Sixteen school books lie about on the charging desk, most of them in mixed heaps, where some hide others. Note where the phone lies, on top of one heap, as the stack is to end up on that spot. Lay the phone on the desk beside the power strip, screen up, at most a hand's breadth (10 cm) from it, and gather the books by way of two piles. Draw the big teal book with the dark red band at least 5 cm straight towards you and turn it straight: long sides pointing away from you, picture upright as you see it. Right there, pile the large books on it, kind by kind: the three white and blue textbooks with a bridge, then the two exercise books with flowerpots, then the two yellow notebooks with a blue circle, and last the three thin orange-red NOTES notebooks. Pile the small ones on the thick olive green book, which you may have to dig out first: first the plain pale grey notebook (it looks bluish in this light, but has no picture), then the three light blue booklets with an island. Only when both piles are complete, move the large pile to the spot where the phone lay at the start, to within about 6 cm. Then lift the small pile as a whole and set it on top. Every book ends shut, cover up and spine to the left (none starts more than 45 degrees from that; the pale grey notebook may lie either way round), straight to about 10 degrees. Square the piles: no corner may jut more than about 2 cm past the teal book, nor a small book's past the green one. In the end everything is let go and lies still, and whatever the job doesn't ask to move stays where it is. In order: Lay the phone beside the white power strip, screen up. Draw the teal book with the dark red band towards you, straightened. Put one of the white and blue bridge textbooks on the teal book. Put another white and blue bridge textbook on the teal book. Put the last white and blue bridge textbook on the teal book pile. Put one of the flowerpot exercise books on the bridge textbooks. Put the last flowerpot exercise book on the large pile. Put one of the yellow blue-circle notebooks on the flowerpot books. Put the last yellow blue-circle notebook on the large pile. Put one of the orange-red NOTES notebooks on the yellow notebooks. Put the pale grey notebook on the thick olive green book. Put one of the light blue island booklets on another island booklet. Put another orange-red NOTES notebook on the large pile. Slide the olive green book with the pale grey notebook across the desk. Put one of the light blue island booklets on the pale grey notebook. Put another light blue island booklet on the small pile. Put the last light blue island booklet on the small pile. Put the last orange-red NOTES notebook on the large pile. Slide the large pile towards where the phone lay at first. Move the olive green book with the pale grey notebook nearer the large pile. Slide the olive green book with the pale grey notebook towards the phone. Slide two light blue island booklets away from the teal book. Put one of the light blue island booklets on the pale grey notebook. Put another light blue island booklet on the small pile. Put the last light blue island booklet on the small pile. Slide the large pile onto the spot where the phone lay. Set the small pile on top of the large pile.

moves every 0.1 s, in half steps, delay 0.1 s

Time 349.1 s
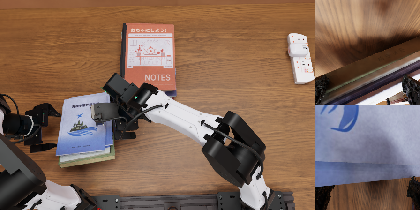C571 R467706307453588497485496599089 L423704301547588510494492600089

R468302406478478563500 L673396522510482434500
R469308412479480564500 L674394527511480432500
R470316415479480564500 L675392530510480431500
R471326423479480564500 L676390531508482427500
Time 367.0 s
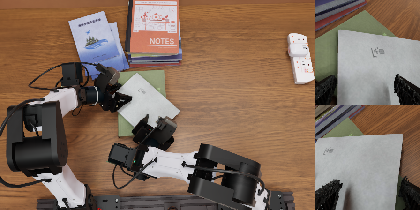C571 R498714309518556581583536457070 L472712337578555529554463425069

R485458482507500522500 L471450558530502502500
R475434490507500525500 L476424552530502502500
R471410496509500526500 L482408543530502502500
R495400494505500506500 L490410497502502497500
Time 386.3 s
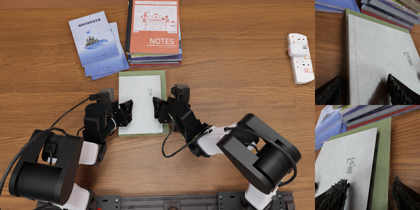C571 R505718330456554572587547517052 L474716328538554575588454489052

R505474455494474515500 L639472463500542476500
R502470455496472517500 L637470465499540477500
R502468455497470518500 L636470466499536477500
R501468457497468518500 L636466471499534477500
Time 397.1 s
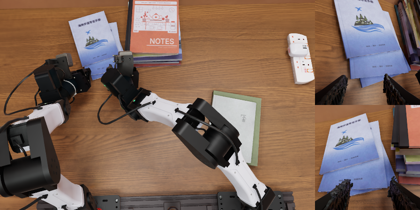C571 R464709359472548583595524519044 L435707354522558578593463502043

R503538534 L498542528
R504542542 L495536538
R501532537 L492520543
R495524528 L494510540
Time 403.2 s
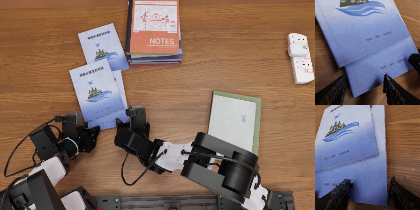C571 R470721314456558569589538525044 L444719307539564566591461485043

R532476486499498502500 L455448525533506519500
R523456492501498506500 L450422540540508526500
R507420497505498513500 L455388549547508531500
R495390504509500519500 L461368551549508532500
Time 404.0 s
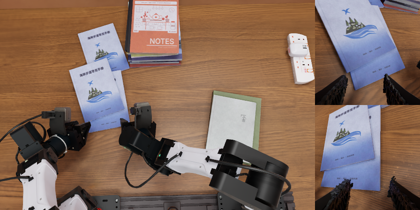C571 R475710311457562566590536525044 L442706303541566563589458485043

R498460503505500506500 L495478507510502503500
R499466502504500505500 L498482503510502503500
R500466503504500505500 L499486502509502501500
R499470502504500505500 L499486502507502500500
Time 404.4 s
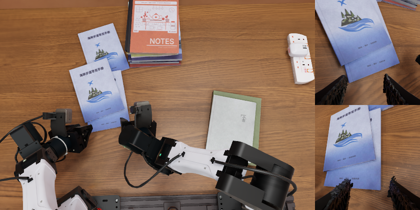C571 R475706311456560567589537526044 L442704304541565564590459484043

R499482502 L502490501506502499500
R500494500 L502492501506502499500
L502494501
hold
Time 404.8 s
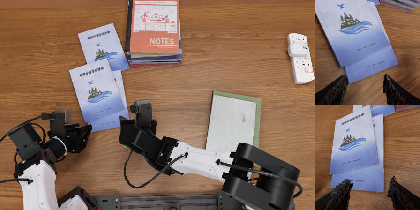C571 R475705311455559567589538526044 L442703304541563565590459483043

hold
hold
hold
R500476500 L500482500
R500454500 L500462500
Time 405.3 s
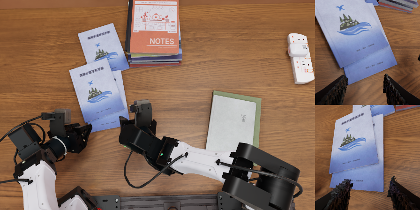C571 R475705311456560567589537526044 L442703304542563565589459482043

R491424516502496504500 L494432513503490502500
R483406532504490505500 L488416528507480505500
R472424564502484504500 L479426554503470502500
R460448584502478501500 L473448574497464498500
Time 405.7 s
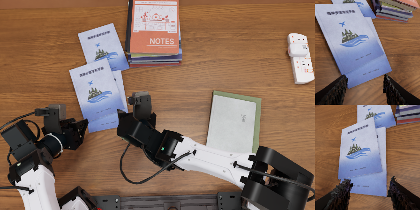C571 R473688319453557567587539528044 L440688310535559573592465485043

R454484597500474497500 L464478592495458494500
R448524595496470492500 L458500598493452493500
R448560591494468488500 L458530595489450492500
R445572588493468490500 L454546593490448493500
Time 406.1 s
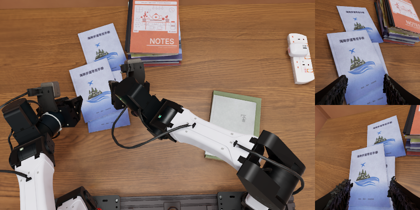C571 R467683337447555565585539536044 L436685325524557579593464497043

R453588563493470493500 L462566568492454494500
R463604538493472493500 L468580541491458496500
R474604509493478495500 L482582512489470495500
R482594497493486495500 L493590490485478494500
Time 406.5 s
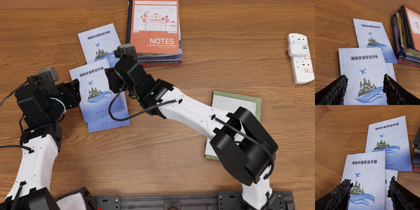C571 R462694347442556559581538545044 L431694336510555583592463513043

R489568492495490497500 L498566486486486495500
R497560490493494495500 L502544487490490497500
R501560488492496494500 L503530490491492499500
R504560488490496493500 L503528490491494499500
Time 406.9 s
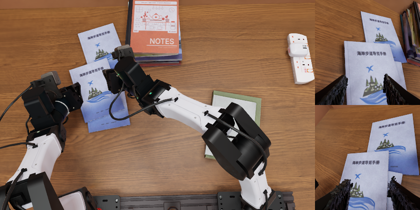C571 R461695347440555558580538547044 L430697336508556582592463516043

R504560488490496493500 L503528490491494499500
R504560488490496493500 L504528491491494499500
R505554489492498494500 L504524491492496497500
R503536492493498495500 L502514494
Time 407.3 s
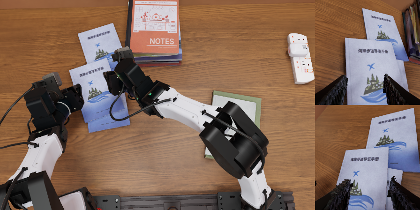C571 R461700346441558556580537547044 L431700335508559581591463518043

R500514497 L500506497
R500500500
hold
hold
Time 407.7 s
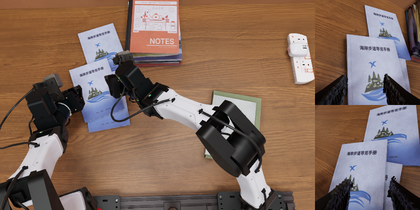C571 R461702346441559555580538547044 L430701334507559580591463519043

R500496503
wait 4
R499496502
R499496502
R499494502
R491516506 L499522504
R485538511 L497544510
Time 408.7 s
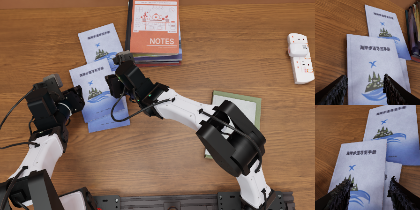C571 R461704346441559555580538546044 L430702336507558581591463519043

R482558512 L500564507
R485568511 L500570503
R488554506 L503556500
R491538506 L504546498
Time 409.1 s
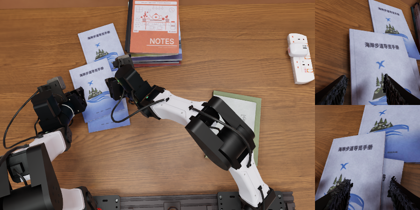C571 R460714347441560554581537546044 L430712336507559581591463520043

R492520504 L503530500
R493514503 L503520500
R494514501 L503514500
R497516500 L502512501
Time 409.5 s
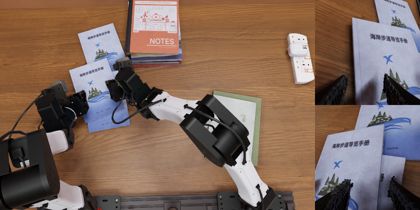C571 R459717348441560554580538546044 L430716336507559580591463520043

R497512500 L502508501
R498510499 L503504500
R498508499
R498506499
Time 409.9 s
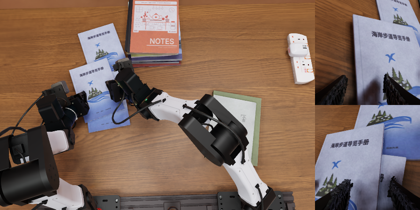C571 R459718348441559554580538546044 L430717336507560580591463520043

R498506499
R498506499
R500506497
R500506497
R500504497
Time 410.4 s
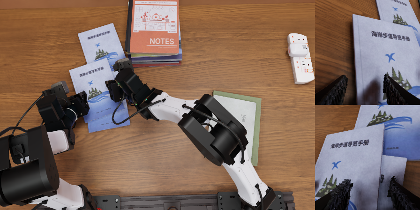C571 R459718348440559555580538547044 L430717336507560580591463520043

R500504497
R500504497
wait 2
R494502488500502500500 L513500502
R486502478501504498500 L524500500
R479500471499500502500 L530502499501504498500
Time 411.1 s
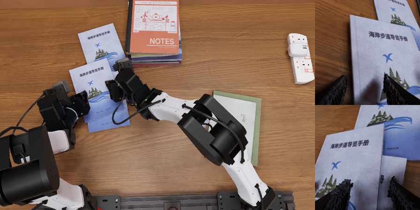C571 R458718348441559555580537547044 L433717337509559580591463517043

R472498463497494505500 L523502499501506496500
R471496465494490508500 L524498500500508493500
R463492459491486509500 L530496502501512491500
R453488449489480512500 L540494502502516487500
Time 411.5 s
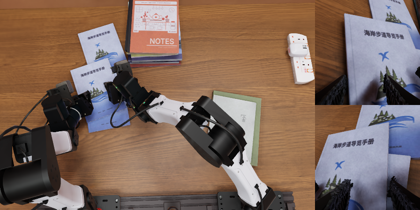C571 R458718347441558557581536546044 L434717336509559581591463517043

R442482440488476516500 L552490503503522485500
R443466442488476516500 L551480504503522485500
R442450444490476517500 L550468506506520485500
R439426445492476519500 L547450509508522486500
R438402446495476521500 L547434513509522487500
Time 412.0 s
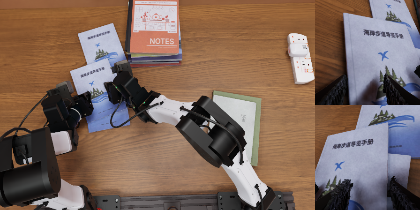C571 R458718346442559556581537546044 L434717335510560579591462518043

R436380448497476522500 L545412520515522489500
R434358451500476524500 L541394529519520491500
R436334452500476527500 L541378532520520492500
R437318453504478530500 L544370528520518492500
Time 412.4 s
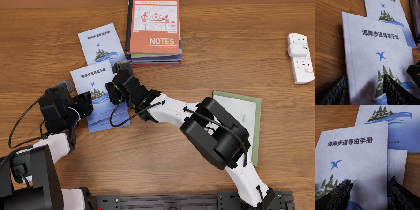C571 R460713344444563554582536544044 L436707334512561578590461517043

R446308452504478530500 L551364521519520491500
R453306449504478530500 L559362517519520491500
R468310445504480530500 L572362512517522490500
R479314443504482530500 L583362507517524490500
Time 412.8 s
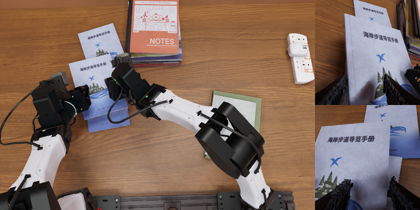C571 R463698343445563554583535544044 L439692334513560579591461515043

R507342434502484528500 L609392494514528488500
R533374423500486527500 L634424484511532488500
R551414414497486525500 L651460474506536485500
R551438411496484527500 L654478469504534483500
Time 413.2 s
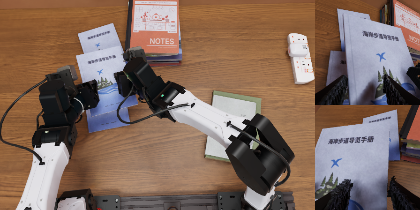C571 R477688340448561559585535539044 L452683332518558579592462507043

R548450411496484527500 L652490465502532484500
R548458411496482527500 L653494461502532484500
R547456416496482527500 L651494462502530484500
R545456419498482528500 L651494460501530481500
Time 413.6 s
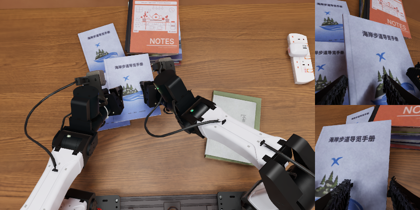C571 R499691332454562563588535531044 L474685327528558577592462495043

R542458420499480526500 L650492461500528483500
R542464420497478525500 L650496461497528483500
R541466421499476526500 L651492462498528482500
R541464424499476526500 L653484464498528482500
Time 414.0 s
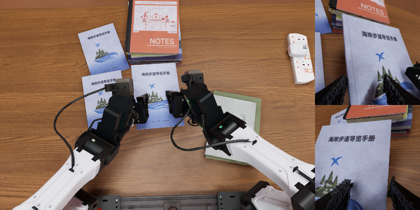C571 R516693326458562566590535524044 L490688322534559574592462488043

R543468425500476524500 L655476465499528480500
R544472428500476524500 L657466469501526478500
R545480429501476523500 L659458473503526478500
R544484431499474522500 L659456473503524478500
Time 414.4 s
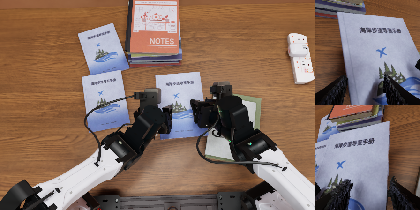C571 R535693319462562569591537518044 L509693316541561568590462480043

R538486432501474523500 L654454472503524478500
R533488435502472521500 L650454471503522478500
R523488440504470522500 L639452473503520478500
R515488444507470522500 L633452474503520478500
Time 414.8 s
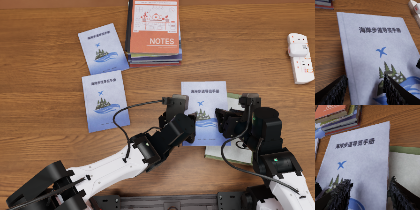C571 R553696312467563570592538510044 L527696311547562563588461472043

R507486449508470523500 L625450476503518478500
R503486453511470522500 L622450476505518479500
R502486460514470522500 L618450478505518479500
R501486464514470522500 L617454477503518478500
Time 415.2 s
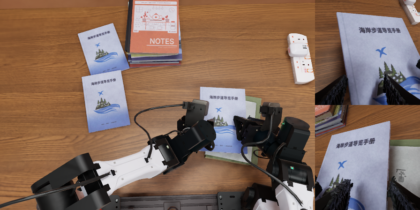C571 R567698306470563572592539504044 L541698307552561560586461466043

R499504467515472520500 L614470478502516480500
R498516474518474520500 L611484478502516480500
R483526483520474517500 L592502481503514482500
R468532490520474517500 L572512485502512484500
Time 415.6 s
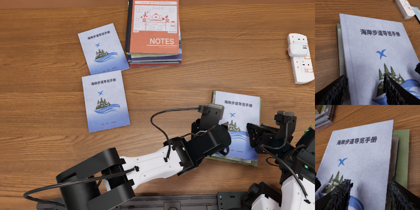C571 R576705303471563572592538503044 L550704306554560559584460463043

R455524490519476518500 L556508486500510486500
R451520490514478522500 L547506482500510486500
R447510492511480522500 L544496480500510486500
R446504494510482524500 L542494476499512487500
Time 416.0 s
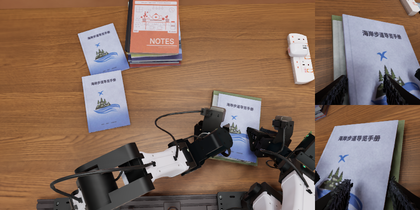C571 R577712302471563572593536506044 L551709308553559560585461464043

R459498496509486519500 L527498482499508494500
R472494498506490512500 L511500491501502498500
R484492498505494506500 L497500500503498502500
R496494499504496501500 L484506508505492506500
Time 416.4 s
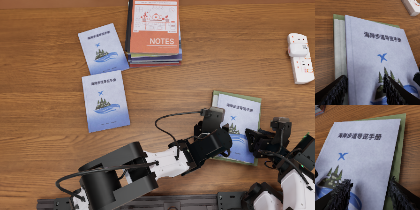C571 R577713302471563572593536506044 L551710308552559561585461465043

R514486505510496497500 L476502510505494503500
R529476511515496493500 L470496511505494503500
R546450525524496483500 L472476515506494499500
R554422541533492474500 L481448521509496494500
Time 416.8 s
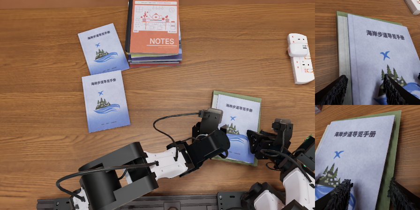C571 R582712303474562574594532506044 L549711307552559561585462465043

R550394547537492468500 L494412523511496488500
R543376547537492468500 L503384527514496483500
R490408497505494503500 L489402519507496497500
R439450447471496538500 L475426512499496512500
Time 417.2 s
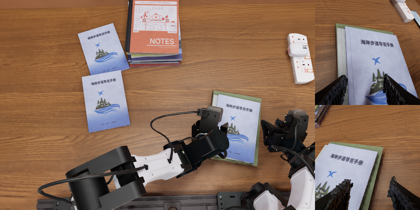C571 R584700304474561575595528510044 L548701306553559561585461464043

R448472456477498533500 L481444516500496510500
R485468494501498508500 L497448522506496499500
R503468510511500498500 L502456526506496495500
R500472507510500500500 L498462523506496495500
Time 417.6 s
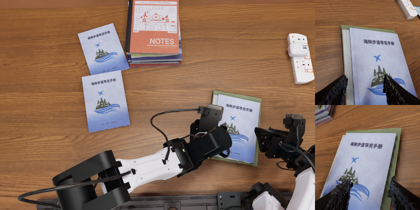C571 R579700300468565569592538507044 L546700306551562560586464465043

R500472507510498500500 L498462523506496495500
R500474507509498501500 L498462523508496496500
R500478507507498500500 L499466519507496497500
R499486504 L499478512
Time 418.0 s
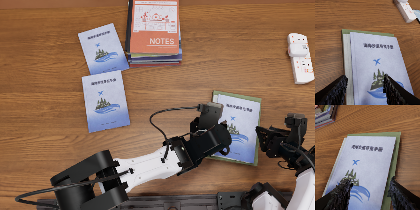C571 R580698301468563571592538508044 L547696308551560562586463465043

R499492502 L497490508
L495498507
L497500505
hold
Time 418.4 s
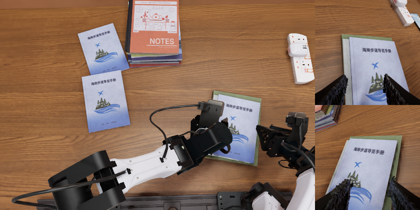C571 R579697301468562572592538509044 L546695309551559563586463465043

hold
hold
hold
hold
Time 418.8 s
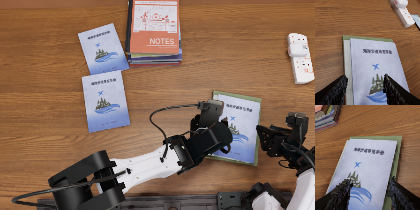C571 R580696301468562572592538509044 L546695309550559563586464465043

R482502505 L484502501
R466504510 L468504504
R440508516 L439508506
R422526513491508509500 L419520504
R411534515486510512500 L407528503496500502500
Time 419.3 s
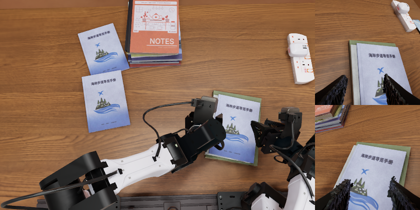C571 R568693306465557574593531521044 L536693312548557566587463468043

R411540515482514515500 L401530501496498502500
R410544520481516513500 L395530499495494504500
R412546524481520509500 L391530502495492504500
R409546529481520506500 L384530504494492501500
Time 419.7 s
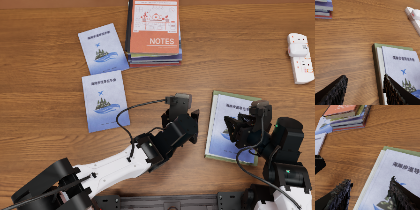C571 R549692309456555571589535529044 L520694315543557570590464474043

R408552533480522503500 L380532503494490501500
R409548536486520500500 L378534502494492501500
R408536540491520499500 L381534502494492501500
R402518548498516499500 L382534500493494503500
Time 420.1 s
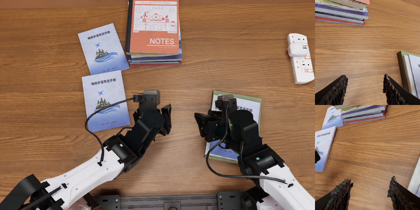C571 R529700313453561564588538528044 L497695320535557575592463485043

R397506552502514501500 L386534498493496503500
R394508550503510500500 L387534496493496503500
R391510548503508500500 L389540495492498501500
R386508547504504501500 L391542494492498501500
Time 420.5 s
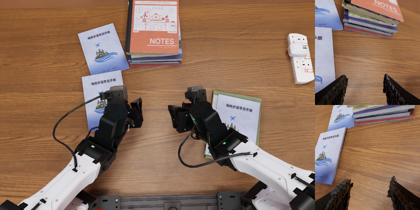C571 R505701322452560563587538530044 L471696324523556580593464499043

R384508546504502501500 L394542494490500500500
R381508543504502501500 L400540493491502499500
R378510541504500501500 L403538495492504497500
R387510538 L416540494492510497500
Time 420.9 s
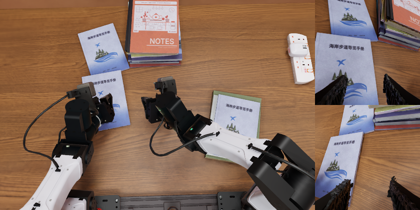C571 R486702328449559562586538534044 L451697327514557581593465509043

R397512535 L426538497492514497500
R421514525501506498500 L450522501498518496500
R439516521501508498500 L468508507502520497500
R470516511502508497500 L495502507503520495500
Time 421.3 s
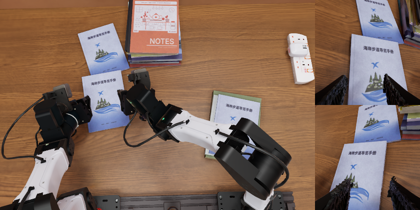C571 R469702334447558562585539536044 L435702327513560579593465511043

R489516505502508497500 L513504502502518494500
R502516501501508496500 L522506501502514494500
R502516501500508497500 L518508498499510494500
R500516500500508497500 L516508499499508494500
